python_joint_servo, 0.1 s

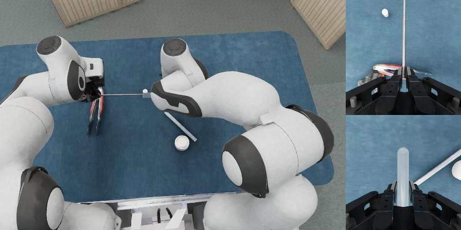R joints -16 11 39 -132 -13 140 71, 480 -51 129, 0 -2 -100, -99 -11 0, 21. L joints -10 -10 12 -145 -9 135 46, 449 241 196, 2 -15 -99, -99 -12 0, 6. Camera 15 -27 1162, 34 -1 -94, -1 -100 1
right.servo_j([-0.285, 0.200, 0.681, -2.311, -0.228, 2.451, 1.238])
right.gripper.move(0.021)
left.servo_j([-0.175, -0.176, 0.207, -2.522, -0.155, 2.354, 0.811])
left.gripper.move(0.006)

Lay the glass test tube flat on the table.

right.gripper.move(0.000)
left.servo_j([-0.185, -0.176, 0.194, -2.532, -0.157, 2.369, 0.792])
left.gripper.move(0.000)
